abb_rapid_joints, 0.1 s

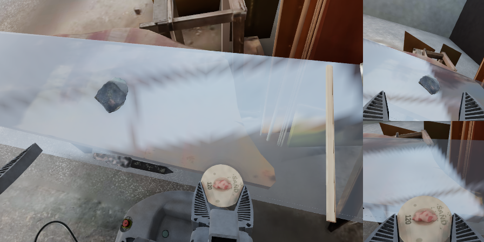R joints -107 -29 -17 -149 36 -47 -40, 398 -125 16, 78 10 -62, 13 -99 0, 85. L joints 141 -18 -10 -167 -18 31 -10, 354 265 161, 93 2 -37, 14 -94 32, 119. Camera 287 -126 544, 43 21 -88, 23 -97 -12
T_ROB_R: MoveAbsJ [-107.0,-28.8,-16.6,-149.5,35.8,-47.2,-39.5], vmax, fine, tool0;
T_ROB_R: g_MoveTo 84.6;
T_ROB_L: MoveAbsJ [141.1,-18.1,-9.7,-166.5,-17.5,30.7,-10.3], vmax, fine, tool0;
T_ROB_L: g_MoveTo 118.8;

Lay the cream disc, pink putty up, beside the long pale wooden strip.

T_ROB_R: MoveAbsJ [-106.7,-28.2,-15.9,-151.3,37.1,-49.7,-40.2], vmax, fine, tool0;
T_ROB_R: g_MoveTo 71.6;
